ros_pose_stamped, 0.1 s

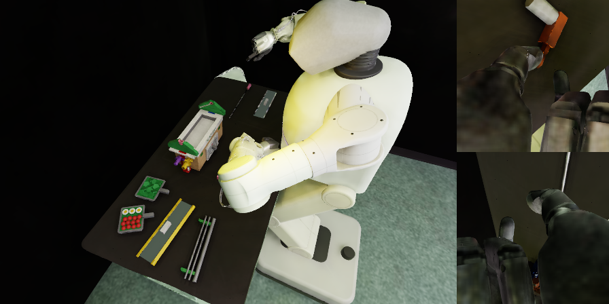R 447 -515 203, 52 -5 -85, -63 -70 -34, 27, tips -32 -79 199, -28 -110 198, -15 -76 100, 4 -80 92, 22 -87 79. L 218 -28 41, 19 -70 -69, -93 -35 9, 25, tips -33 87 194, -31 118 193, -12 79 98, 5 80 91, 24 86 80. Camera 148 690 863, 22 -61 -76, -94 -34 0
right_pose: {position: {x: 0.4467, y: -0.5155, z: 0.2027}, orientation: {x: -0.885, y: 0.378, z: -0.260, w: 0.081}}
right_gripper: {position: 0.0272}
right_thumb: {thumb_x: -0.0317, thumb_y: -0.0785, thumb_z: 0.1991}
right_index: {index_x: -0.0278, index_y: -0.1100, index_z: 0.1984}
right_middle: {middle_x: -0.0155, middle_y: -0.0758, middle_z: 0.0996}
right_ring: {ring_x: 0.0037, ring_y: -0.0802, ring_z: 0.0922}
right_little: {little_x: 0.0221, little_y: -0.0871, little_z: 0.0792}
left_pose: {position: {x: 0.2181, y: -0.0282, z: 0.0408}, orientation: {x: 0.765, y: -0.508, z: 0.298, w: 0.260}}
left_gripper: {position: 0.0246}
left_thumb: {thumb_x: -0.0330, thumb_y: 0.0875, thumb_z: 0.1937}
left_index: {index_x: -0.0314, index_y: 0.1184, index_z: 0.1926}
left_middle: {middle_x: -0.0122, middle_y: 0.0792, middle_z: 0.0977}
left_ring: {ring_x: 0.0053, ring_y: 0.0802, ring_z: 0.0913}
left_little: {little_x: 0.0245, little_y: 0.0857, little_z: 0.0805}

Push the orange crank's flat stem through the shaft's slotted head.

right_pose: {position: {x: 0.4468, y: -0.5153, z: 0.2029}, orientation: {x: -0.885, y: 0.379, z: -0.259, w: 0.081}}
right_gripper: {position: 0.0298}
right_little: {little_x: 0.0220, little_y: -0.0873, little_z: 0.0791}
left_pose: {position: {x: 0.2202, y: -0.0358, z: 0.0347}, orientation: {x: 0.769, y: -0.504, z: 0.296, w: 0.260}}
left_gripper: {position: 0.0290}
left_thumb: {thumb_x: -0.0335, thumb_y: 0.0865, thumb_z: 0.1942}
left_index: {index_x: -0.0319, index_y: 0.1197, index_z: 0.1932}
left_middle: {middle_x: -0.0123, middle_y: 0.0793, middle_z: 0.0976}
left_ring: {ring_x: 0.0053, ring_y: 0.0803, ring_z: 0.0911}
